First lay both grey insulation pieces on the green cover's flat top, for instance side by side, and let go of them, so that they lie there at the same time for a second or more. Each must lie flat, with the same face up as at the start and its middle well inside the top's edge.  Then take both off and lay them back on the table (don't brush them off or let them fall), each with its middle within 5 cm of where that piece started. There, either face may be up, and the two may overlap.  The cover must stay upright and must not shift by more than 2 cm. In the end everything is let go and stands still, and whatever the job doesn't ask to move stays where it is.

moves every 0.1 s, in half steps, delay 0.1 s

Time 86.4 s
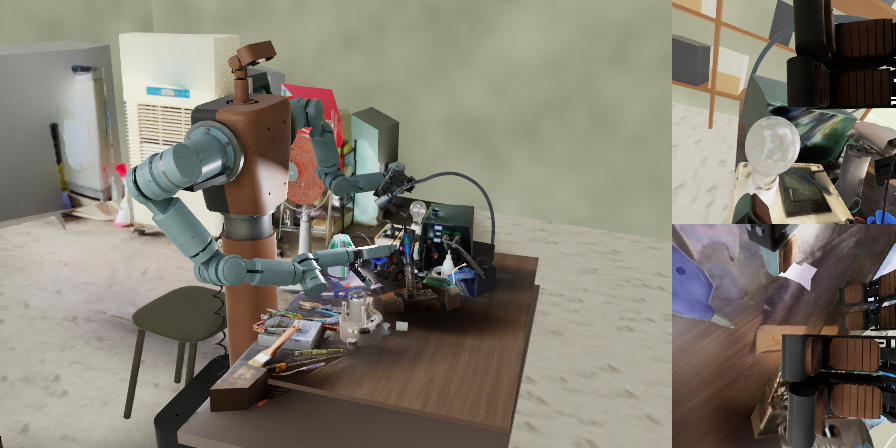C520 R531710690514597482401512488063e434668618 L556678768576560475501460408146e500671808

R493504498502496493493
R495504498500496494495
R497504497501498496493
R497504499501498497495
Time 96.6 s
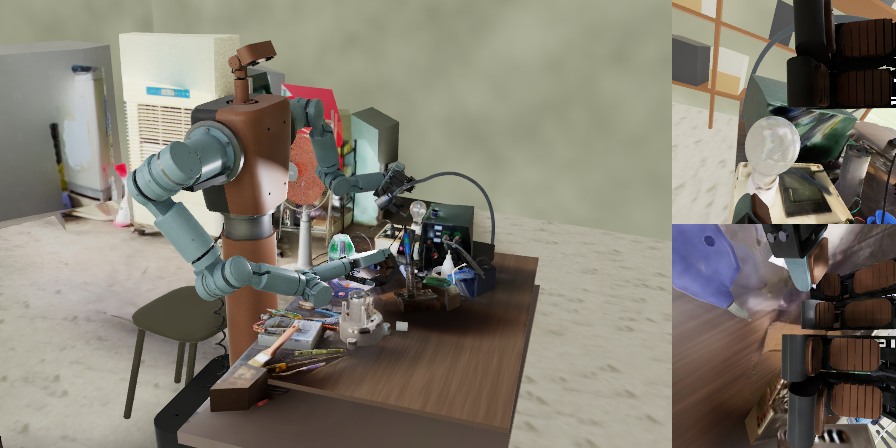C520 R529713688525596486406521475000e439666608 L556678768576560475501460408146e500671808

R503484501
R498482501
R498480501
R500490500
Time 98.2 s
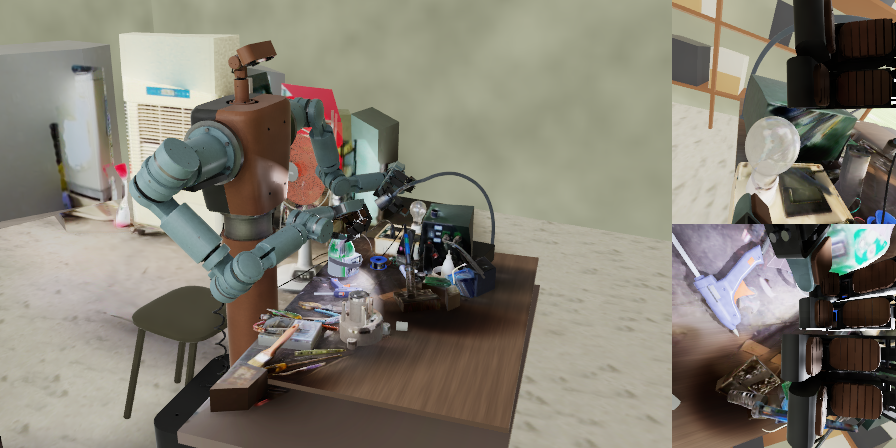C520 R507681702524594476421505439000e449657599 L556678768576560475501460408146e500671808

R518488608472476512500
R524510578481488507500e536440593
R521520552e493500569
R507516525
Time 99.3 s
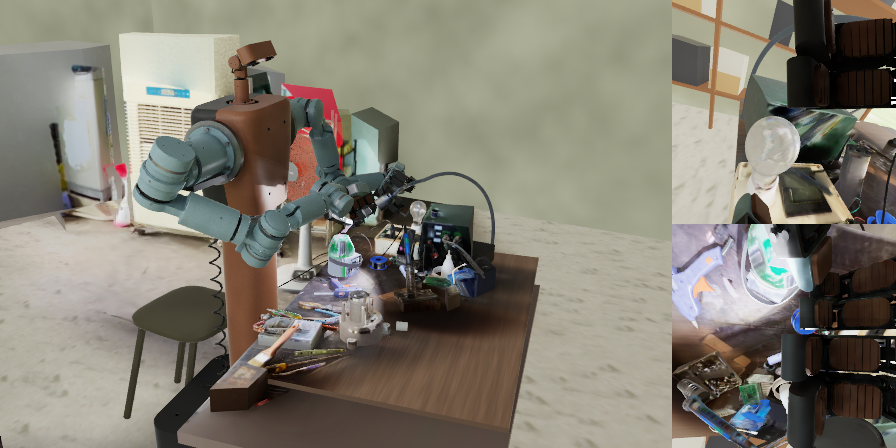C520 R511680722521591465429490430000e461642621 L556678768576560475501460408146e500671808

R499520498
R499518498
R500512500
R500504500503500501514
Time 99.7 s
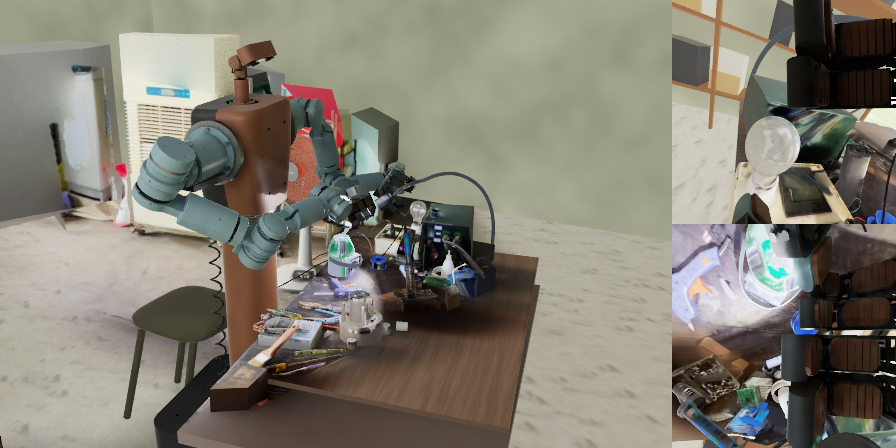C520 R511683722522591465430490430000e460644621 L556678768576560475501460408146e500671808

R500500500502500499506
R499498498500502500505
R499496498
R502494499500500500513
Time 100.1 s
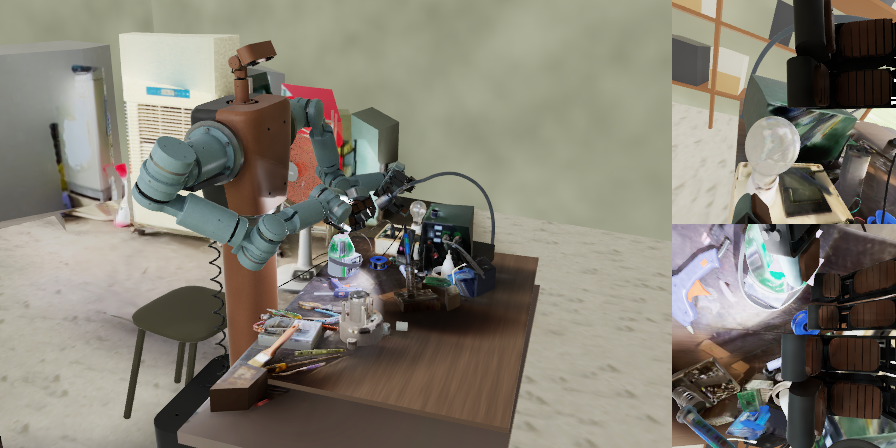C520 R510683722521592466429490430007e460644621 L556678768576560475501460408146e500671808

R500492500500500500511
R500486500500500500513
R500480500499498498510
R496484495511500496526
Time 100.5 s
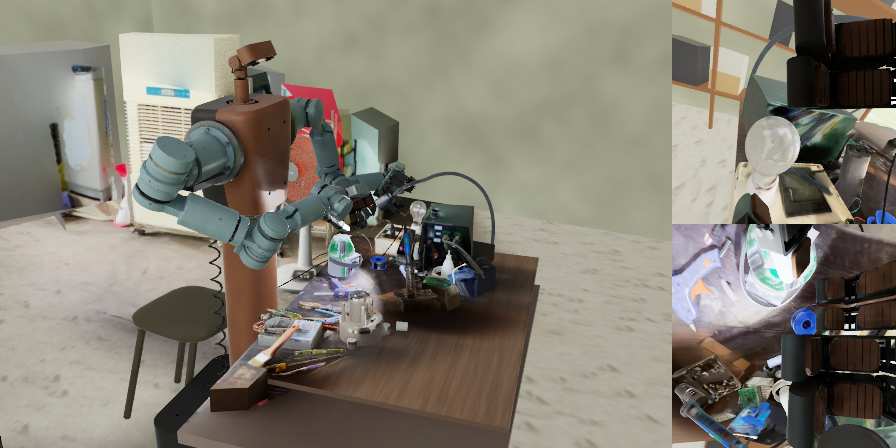C520 R511681722521592466429490430024e460644620 L556678768576560475501460408146e500671808

R493488488526500495523
R490494484528500496531
R486496486530502500524
R489500493518502502510
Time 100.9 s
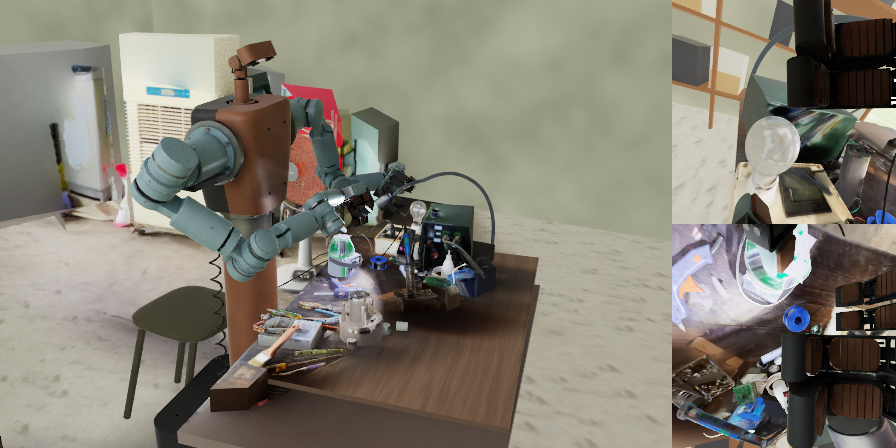C520 R510677720528594482430507429064e454653615 L556678768576560475501460408146e500671808

R492504501505502507500
hold
hold
hold
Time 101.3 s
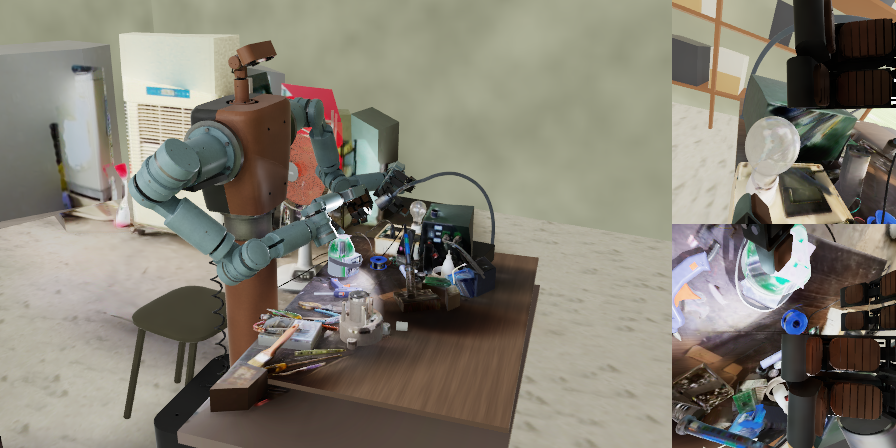C520 R509678719525596486429508430069e449658615 L556678768576560475501460408146e500671808

hold
hold
hold
hold
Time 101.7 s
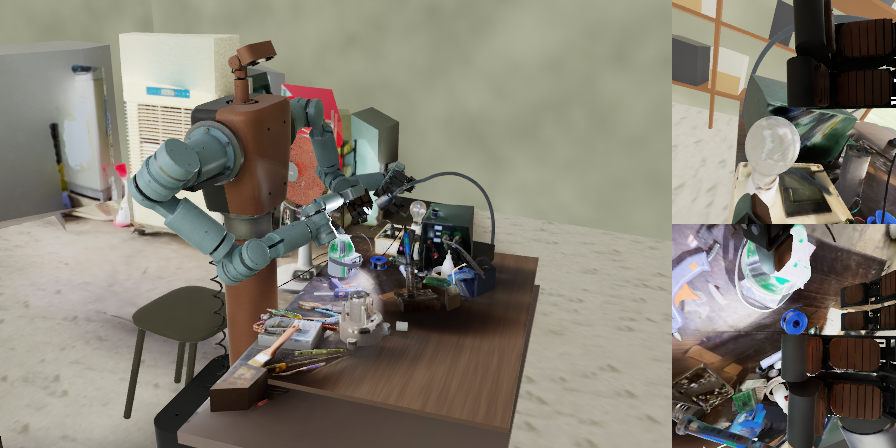C520 R509678719525596486429508430069e449658615 L556678768576560475501460408146e500671808

hold
hold
hold
hold
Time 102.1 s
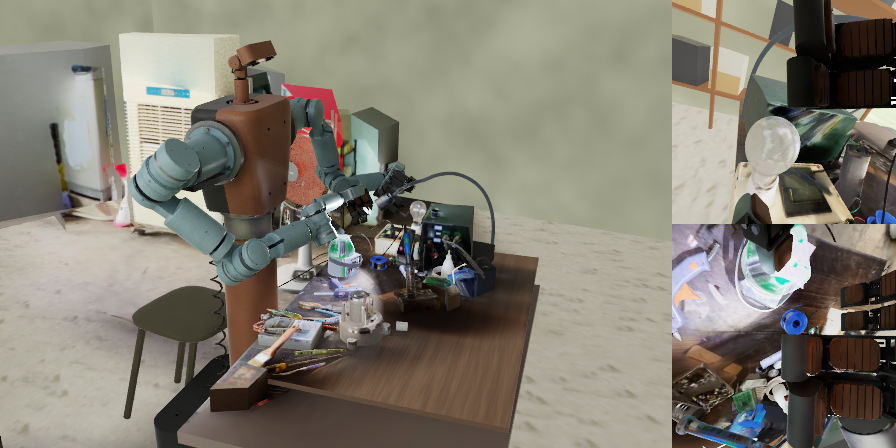C520 R508678719525596486429508430069e449658615 L556678768576560475501460408146e500671808

hold
hold
hold
R503510503503502501500
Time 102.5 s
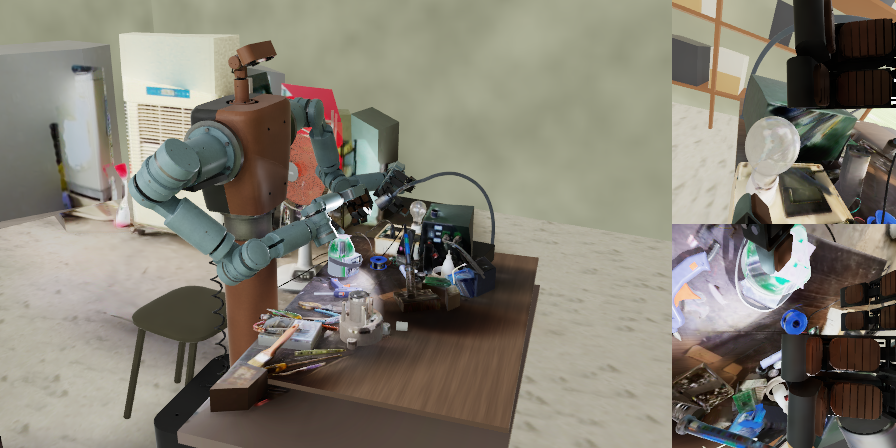C520 R508678719525596486429508430069e449658615 L556678768576560475501460408146e500671808

R506522504503502503500
R499514504
R499502503
hold
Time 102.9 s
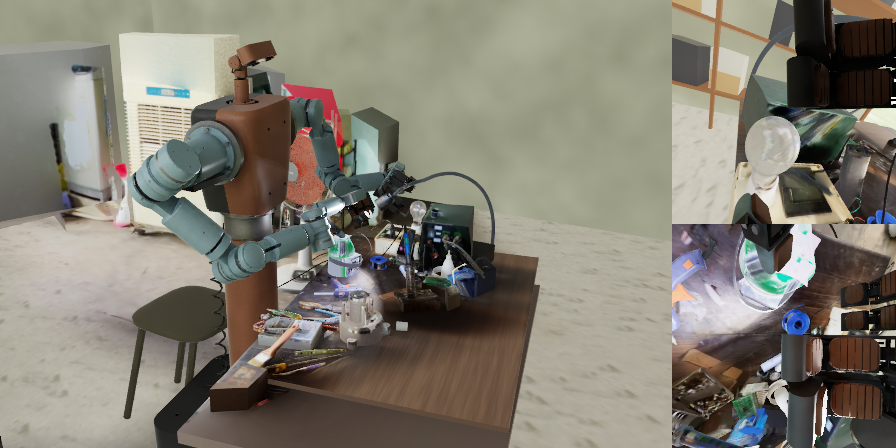C520 R509681719524596487428509431069e446660618 L556678768576560475501460408146e500671808

hold
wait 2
R498504501
R499506503
R500510500
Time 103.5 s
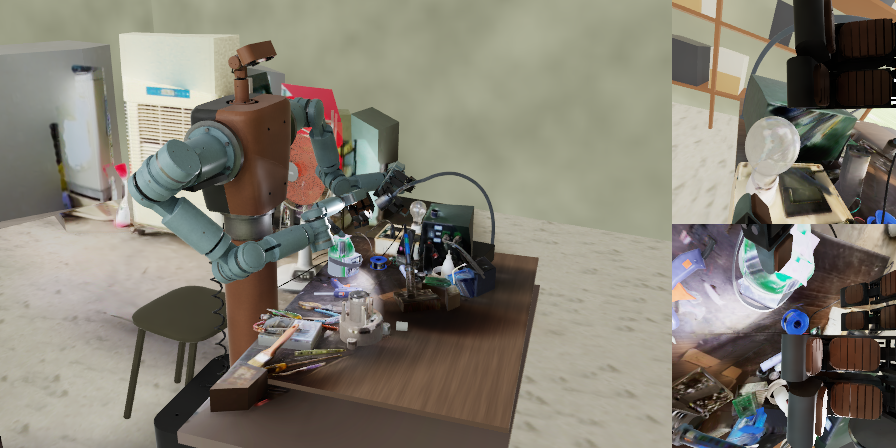C520 R510681719525596487428509431069e446661618 L556678768576560475501460408146e500671808

R499512498
R499510498
R499506498
R499504496502498499496
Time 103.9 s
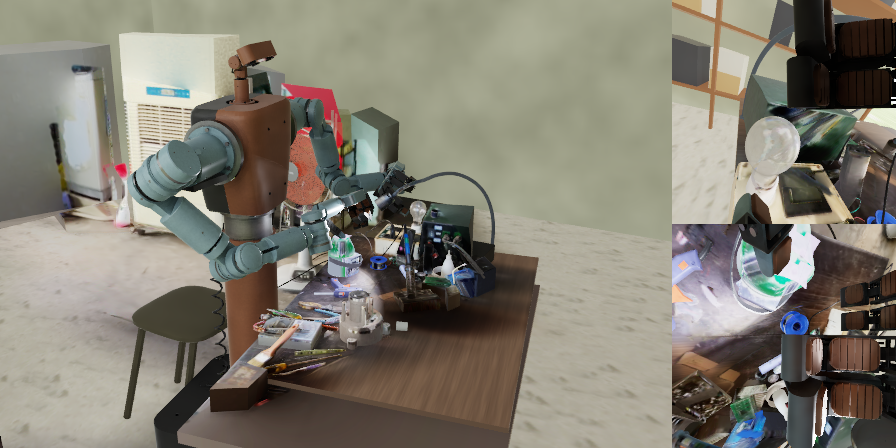C520 R509682720524596488429509431068e444662619 L556678768576560475501460408146e500671808

R496504495505496496500
R494504496508496497493
R494502494506498500494e484510497
R496502495506498498493e488508496
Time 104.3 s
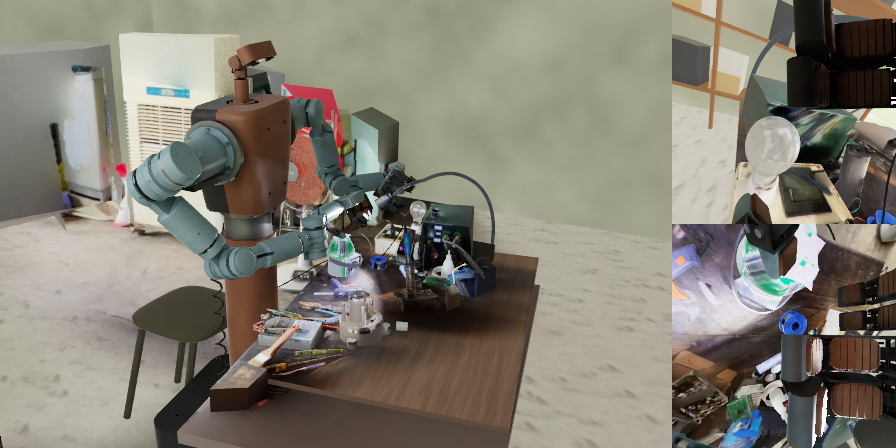C520 R508682719527596492431514429060e440665621 L556678768576560475501460408146e500671808

R496504495507496495495
R494504496506496498493
R497504497504498501495
R497504497504498499493
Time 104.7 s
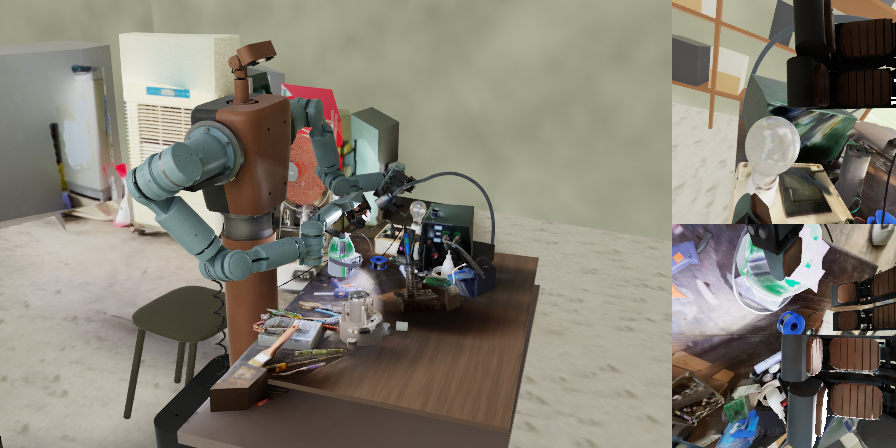C520 R508682718530595497433519428048e437666621 L556678768576560475501460408146e500671808

R497504499504496499494
hold
hold
hold
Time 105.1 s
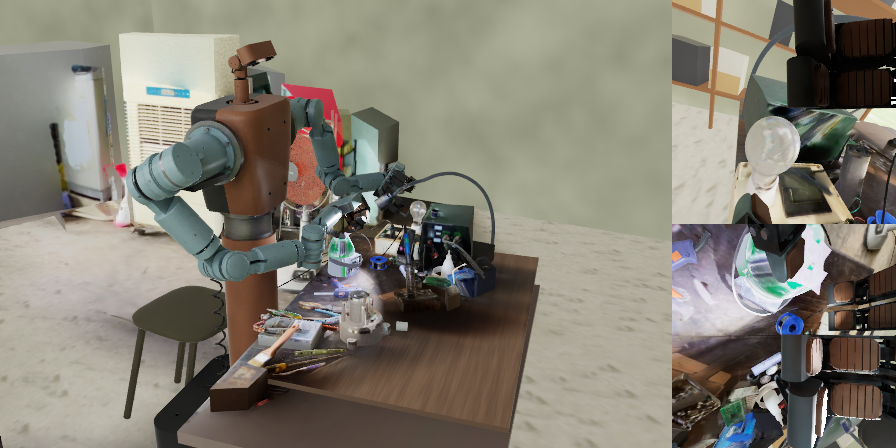C520 R507683718531595499435521427041e436667621 L556678768576560475501460408146e500671808

hold
R499492498
R499484498
R504482505487500505518
R509482507477500513517
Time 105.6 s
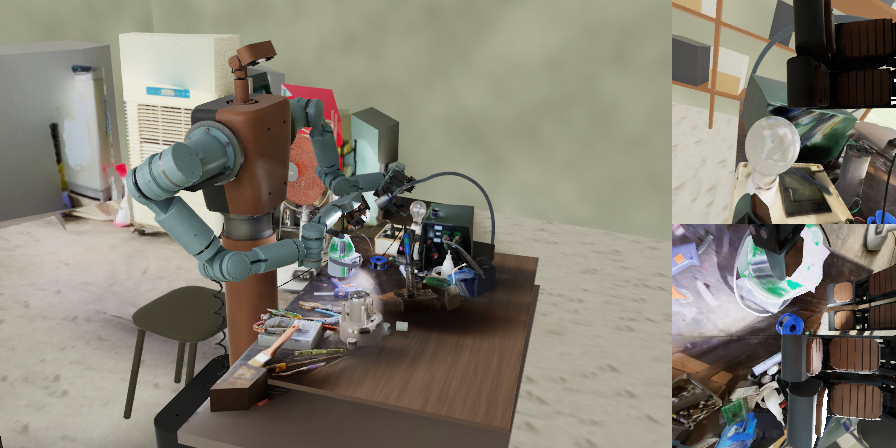C520 R507682718528596497434517427047e437666620 L556678768576560475501460408146e500671808

R515484505484498502519
R515488505494498496514
R506498504500500500506
R503506501
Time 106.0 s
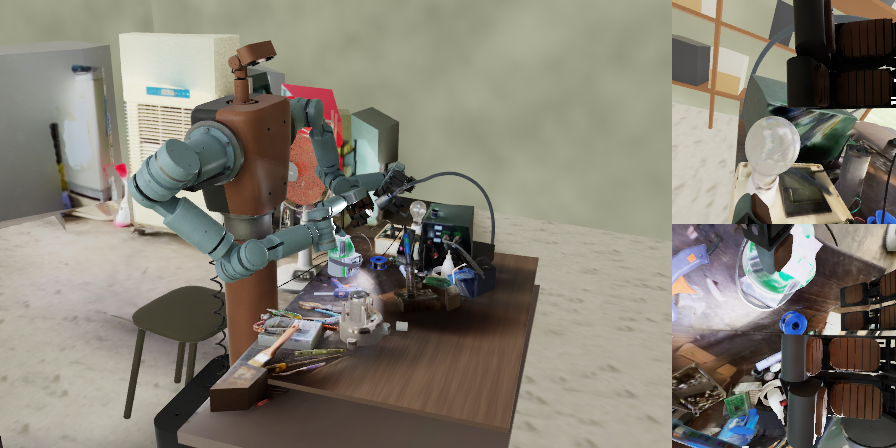C520 R509679719525596488434508426069e448659617 L556678768576560475501460408146e500671808

R499504503
R498500501
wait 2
R496502501500508500500
R494502502500514500500
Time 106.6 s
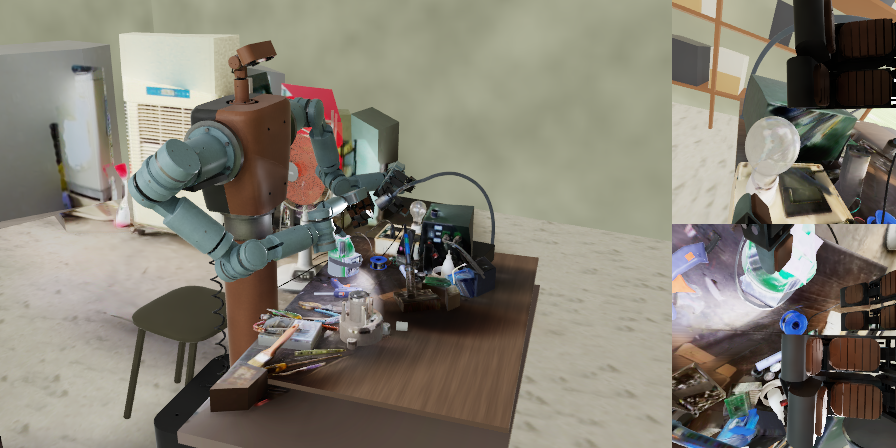C520 R509680719525596488432508427069e447659617 L556678768576560475501460408146e500671808

R496502499499506498500
hold
hold
hold
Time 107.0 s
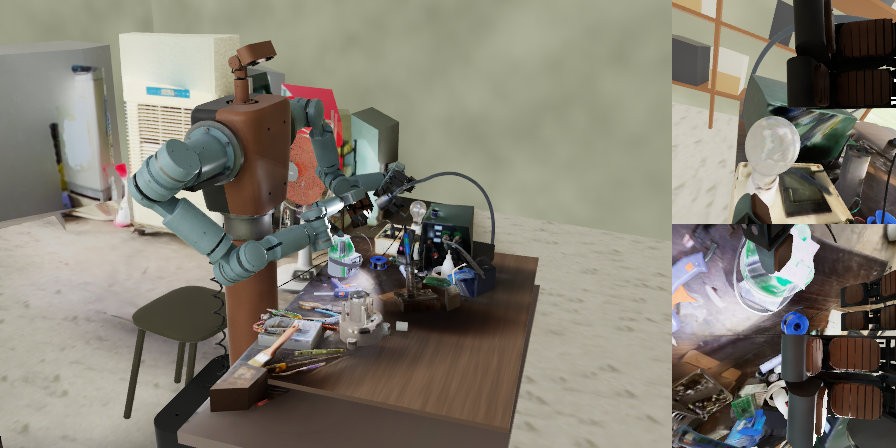C520 R508680719524596487429508430069e447660616 L556678768576560475501460408146e500671808

hold
R503502497
R503504497
R501508497
R501512497
R499510498
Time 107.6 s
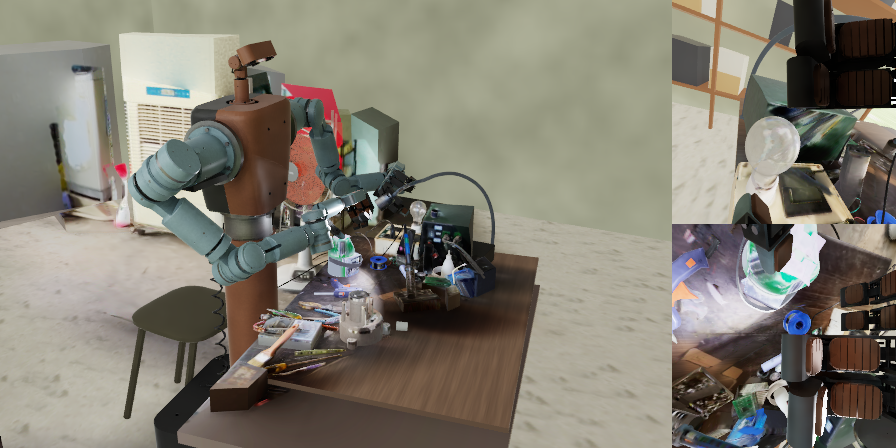C520 R509681718525596487429509430069e446661616 L556678768576560475501460408146e500671808

R499508498
R497504497504500499496
R496502495505498496500
R494502496506498498493
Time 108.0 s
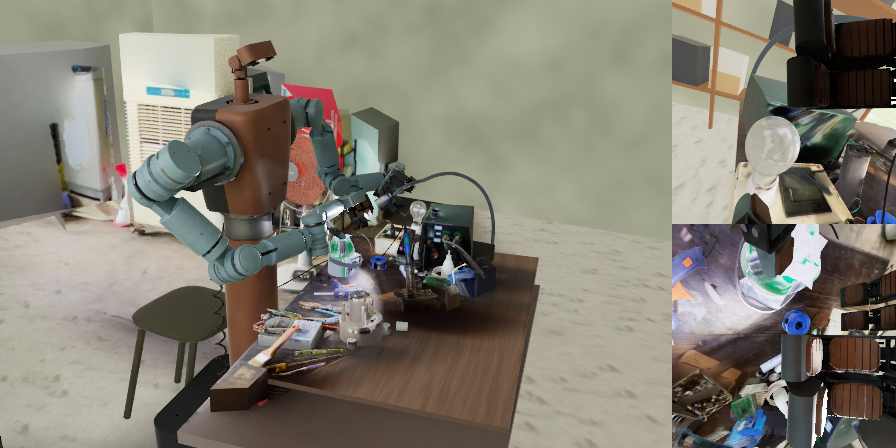C520 R509682718526596489430511430065e443663618 L556678768576560475501460408146e500671808

R494502496508496497495
R494502496508496497493
R495502498508498499494e485508501
R497502497506496498492
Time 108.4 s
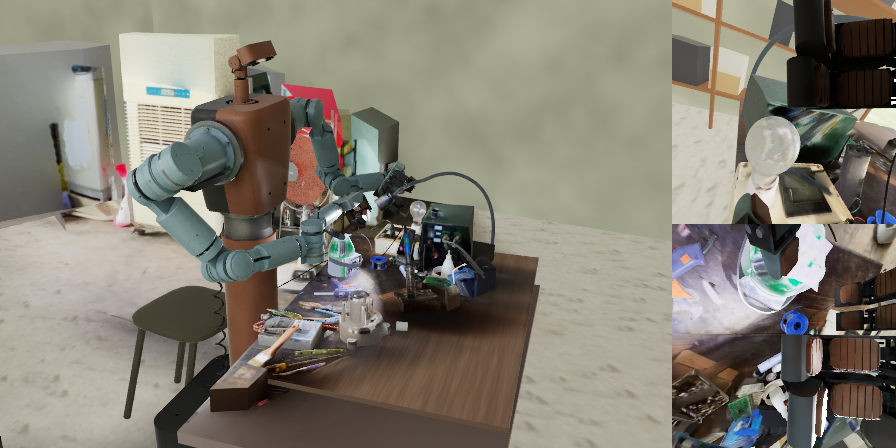C520 R508682717530595495432517429055e438666619 L556678768576560475501460408146e500671808

R494504496502496499494
R497504497502498499493
R499504498504496499494
hold
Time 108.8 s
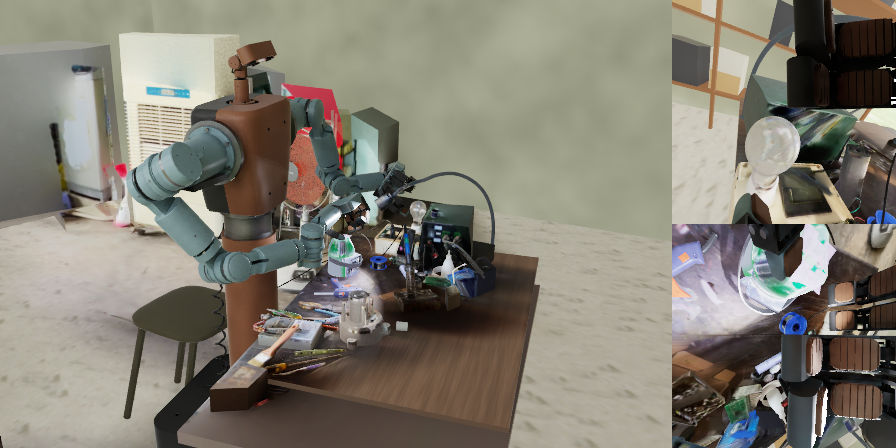C520 R507683717531595498435520427043e437667619 L556678768576560475501460408146e500671808

hold
hold
hold
R498492501
R498484501
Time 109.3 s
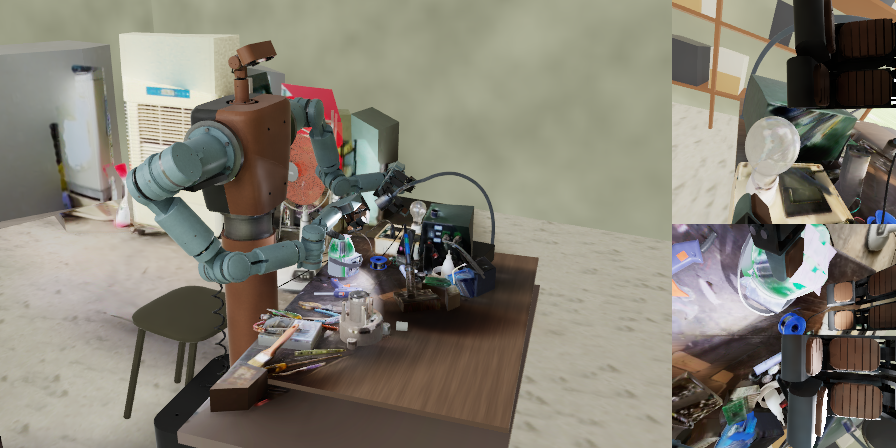C520 R507683716531595499435520427042e438666618 L556678768576560475501460408146e500671808

R506482506488504507518
R512482510477508513517
R519484510484502502519
R519490510494498496514
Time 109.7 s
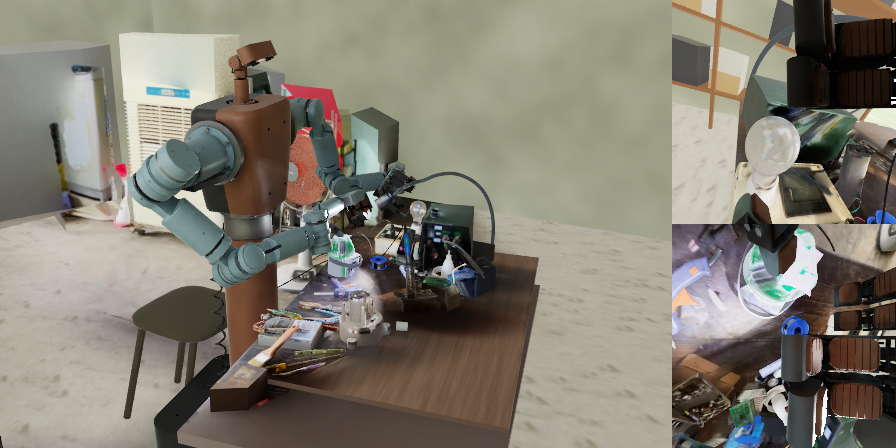C520 R508680718523597489431508428060e447660615 L556678768576560475501460408146e500671808

R507500508500500500505
R501506504
R500506500
hold
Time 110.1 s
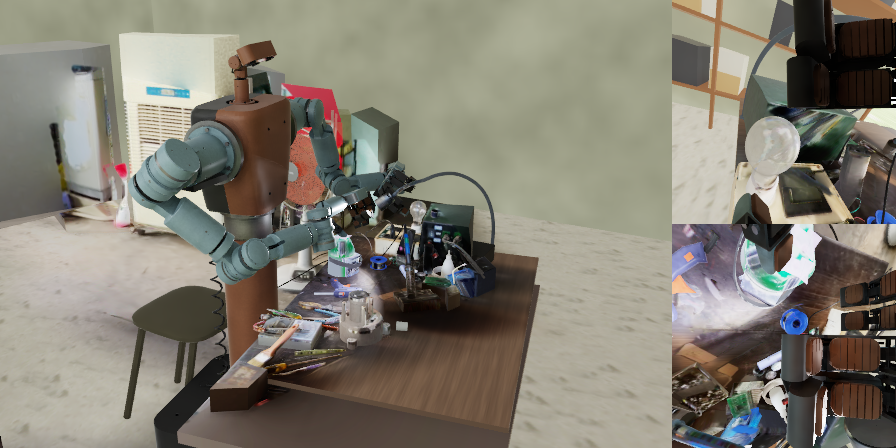C520 R510680719525596488432508427069e449658616 L556678768576560475501460408146e500671808

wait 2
R499500503
R496502506
R497502503
hold
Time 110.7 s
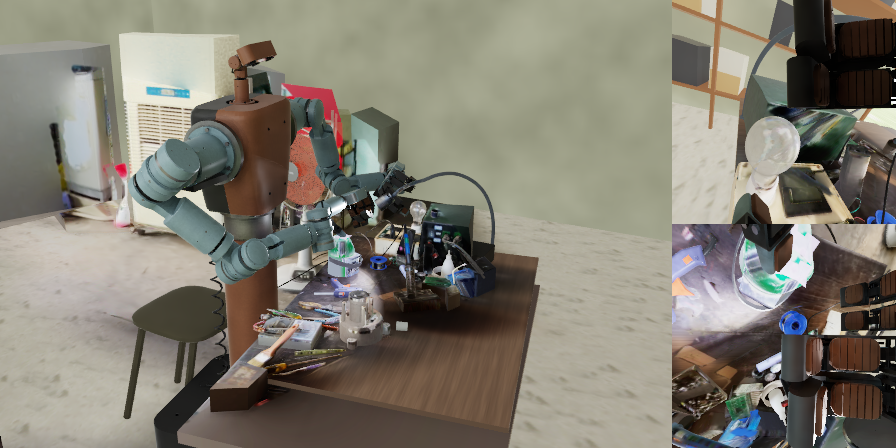C520 R509680719524596488432508427069e448659617 L556678768576560475501460408146e500671808

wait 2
R502502499
R502504499500502500500
R500508500
R501514497
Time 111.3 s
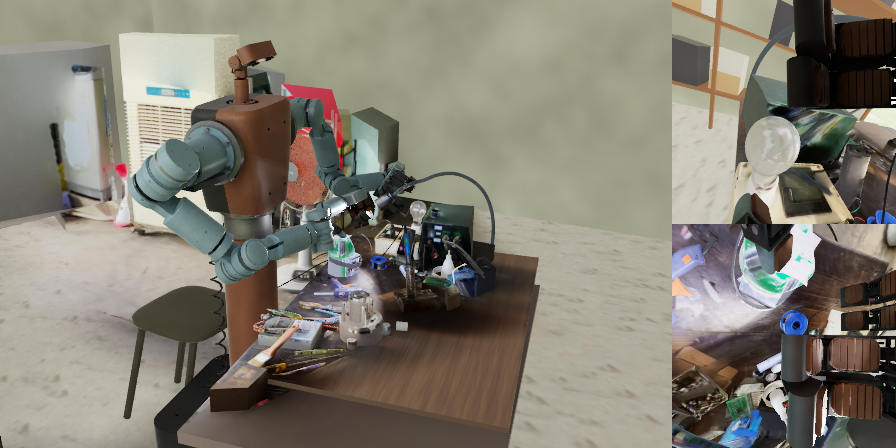C520 R510681719524596488431508428069e448659617 L556678768576560475501460408146e500671808

R499510498
R499506496
R498504494503498497496
R498504494505498496500
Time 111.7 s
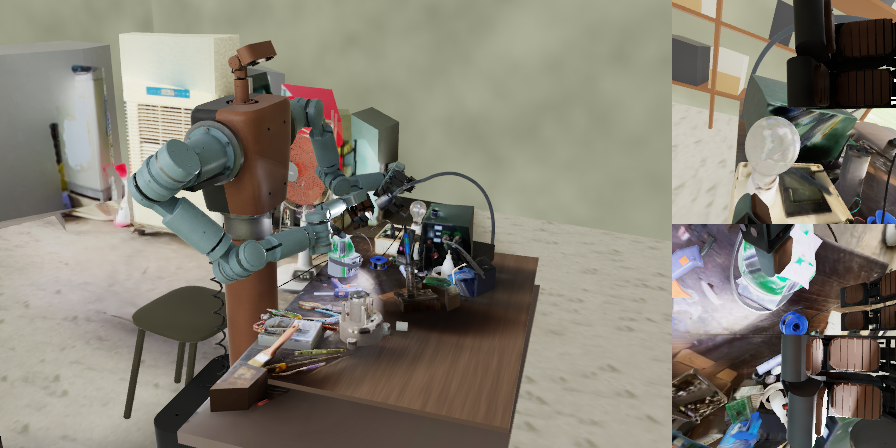C520 R509682720525596489432510428067e446660618 L556678768576560475501460408146e500671808

R496504495506498500493
R496502495508496497494
R496502495508496497493
R495504498508496497495
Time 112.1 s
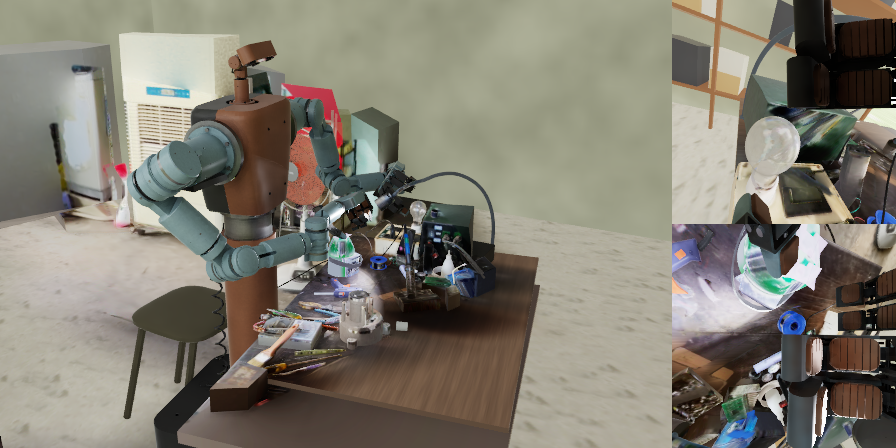C520 R509682718528596494434515426057e442664619 L556678768576560475501460408146e500671808

R497502497506496498493
R497504497504498499494e499502492
R499504496503498497492
R497504497502496499494
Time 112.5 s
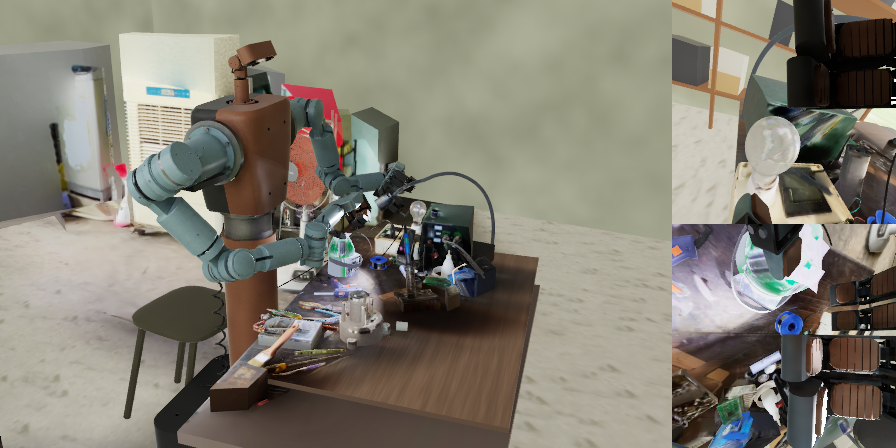C520 R508682718531595499436520425046e439665619 L556678768576560475501460408146e500671808

hold
hold
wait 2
R499502498500498500495
R499504498498498501495
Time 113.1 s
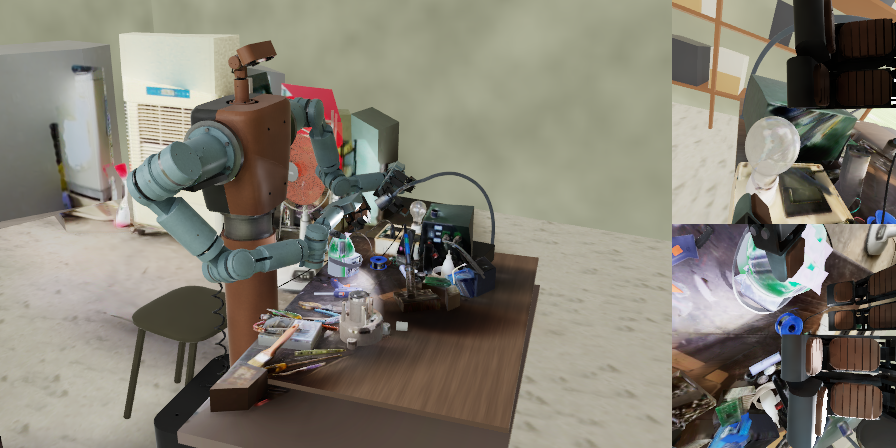C520 R508683718531595500438520425040e439665619 L556678768576560475501460408146e500671808

R497506499498496501491
R497506497499492498493
R499504498
hold
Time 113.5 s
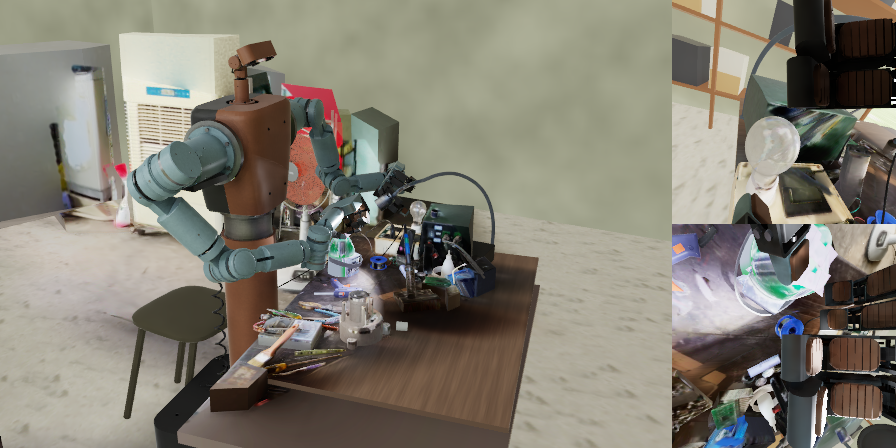C520 R507684717531595500440520422030e440665618 L556678768576560475501460408146e500671808

hold
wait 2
R501500504
R502500506
R501500504
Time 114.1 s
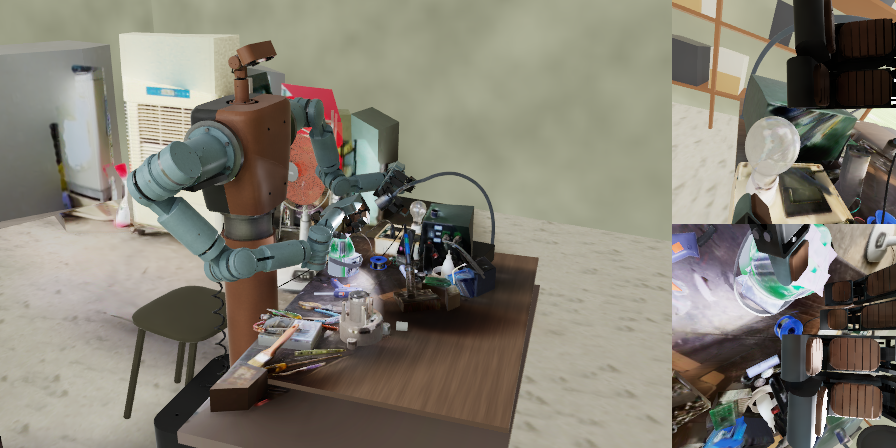C520 R507684718531595501441520422030e440664619 L556678768576560475501460408146e500671808

R501492502
R501484502
R504480505489504506529
R506478511479510514529
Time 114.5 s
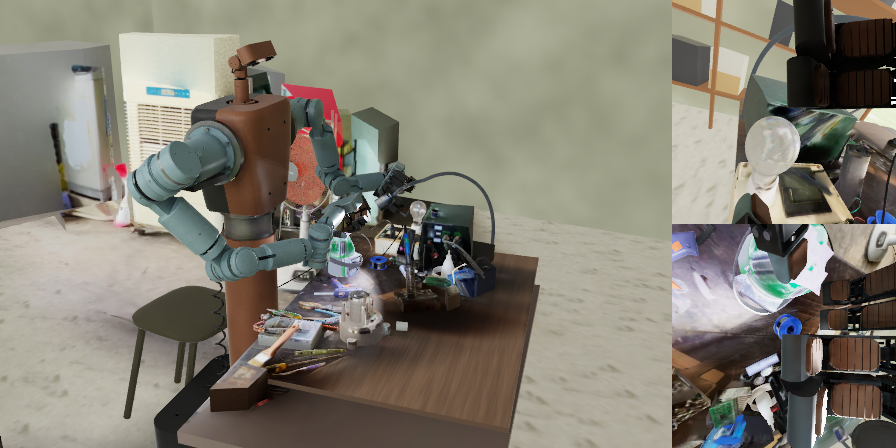C520 R507682718529596498439517422038e442663618 L556678768576560475501460408146e500671808

R510480511486504503524
R513484508496498495514
R506496504500500500505e511490500
R501506502e503496497
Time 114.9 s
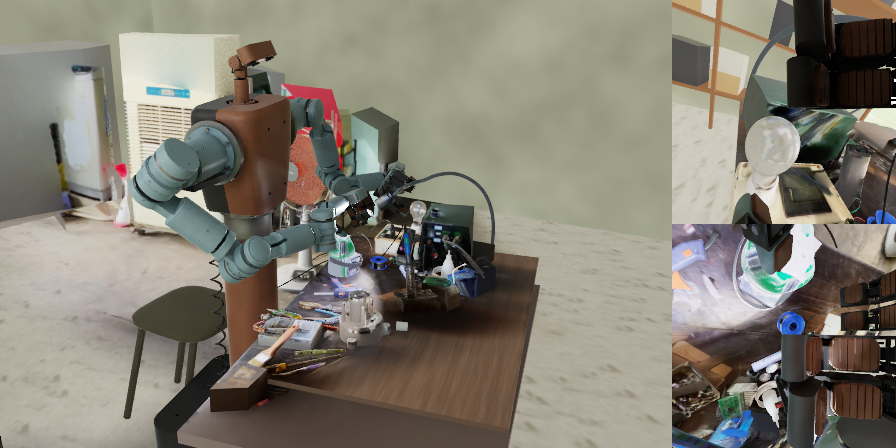C520 R510679720525596490436509423068e450657616 L556678768576560475501460408146e500671808

R498506501
hold
hold
hold
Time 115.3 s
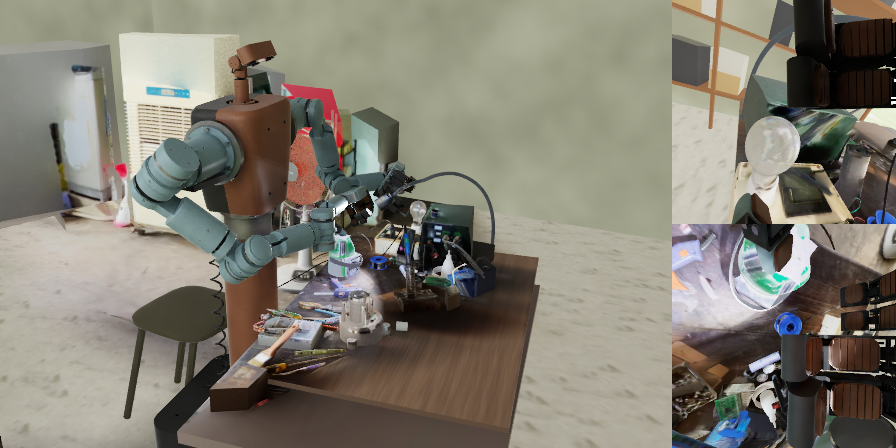C520 R509679720526596490437509423068e450657616 L556678768576560475501460408146e500671808

R494508496503496497461
R491516493508490493461
R489516493509490495473
R490512495507494495478
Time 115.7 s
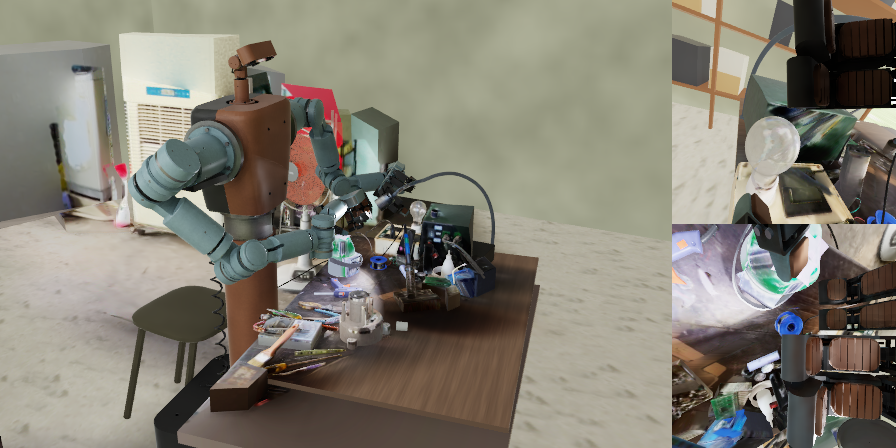C520 R509682719530595494441514421017e447660617 L556678768576560475501460408146e500671808

R495516498
R499518498
R500514500
R498512501
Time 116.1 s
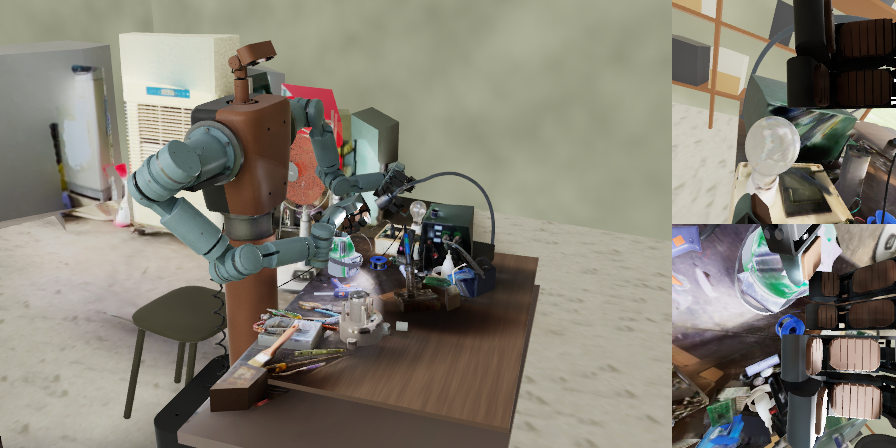C520 R508685718532595497442517420005e444662618 L556678768576560475501460408146e500671808

R503508501500508500500
R507504502500518500500
R505502502500520500500
R505500502500520500500
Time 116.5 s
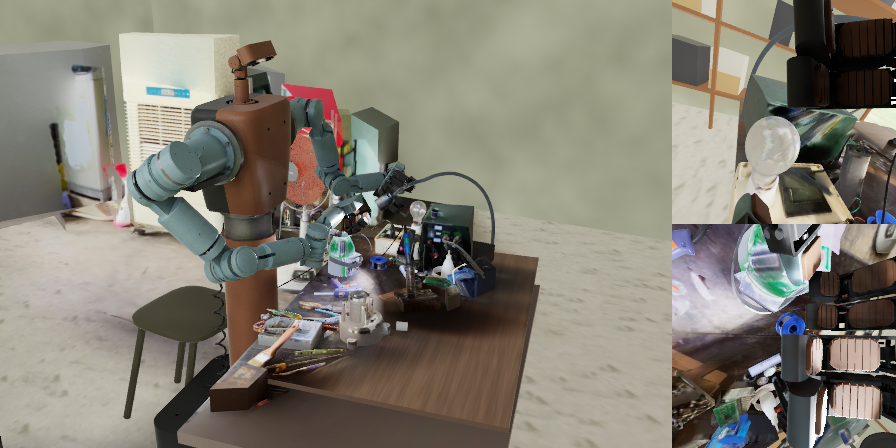C520 R509685719531595496436518425005e441664619 L556678768576560475501460408146e500671808

R503496501500512500500
R499492503
R500486500
R500484500e519490482
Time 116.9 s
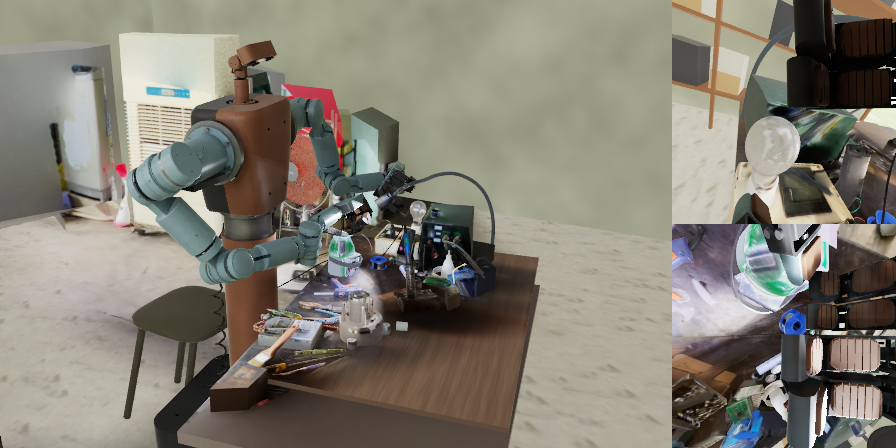C520 R509685719530595493430517430005e440664619 L556678768576560475501460408146e500671808

R504474499494502506540
R505464496488506515540
R511476494491502503540
R507494495496498495530
